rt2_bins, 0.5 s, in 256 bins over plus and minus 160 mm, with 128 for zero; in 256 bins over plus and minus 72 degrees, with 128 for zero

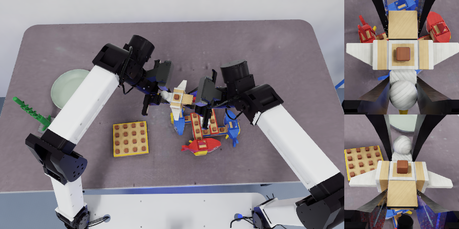R 329 -51 234, 27 72 -64, 96 -22 16, 31. L 345 14 223, -1 -57 -82, -96 22 -15, 28. Camera 2 5 866, 41 -1 -91, 0 -100 1

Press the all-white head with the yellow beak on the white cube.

0 128 127 128 128 128 128 122 126 127 128 129 128 128 255
